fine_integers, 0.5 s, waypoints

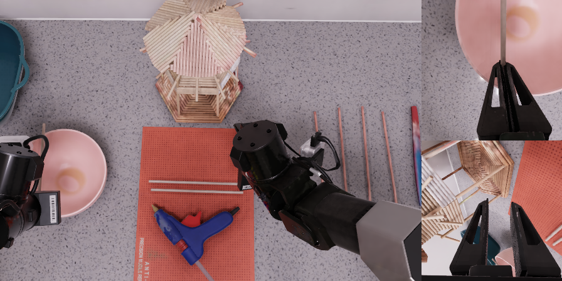R 392 -52 102, 67 26 -69, -72 1 -69, 20. L 294 264 87, 37 1 -93, 3 -100 0, 3. Camera 149 7 857, 30 -2 -95, 0 -100 2
39211,-5164,10151,-17671,16006,-4538,1997,29393,26424,8688,-30763,-475,-5902,334

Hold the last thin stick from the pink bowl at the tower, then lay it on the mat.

41061,-5404,9902,-17256,15328,-5202,2042,29962,24961,12231,-30656,3643,-5926,0
